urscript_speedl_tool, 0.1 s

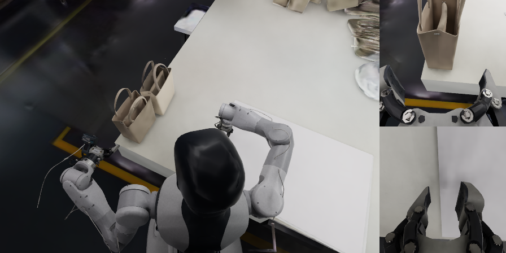R 201 1252 634, 1 100 1, 93 0 -38, 41. L -423 1021 481, 34 28 90, 94 -2 -35, 126. Camera 1285, -1 88 48, 100 1 0

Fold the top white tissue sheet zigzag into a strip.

speedl(in_tool([-0.017, -0.004, 0.023, 0.03, -0.04, 0.01]), a=5) # right
rq_move(174) # right
speedl(in_tool([0.000, 0.000, 0.000, 0.00, 0.00, 0.00]), a=5) # left
rq_move(0) # left
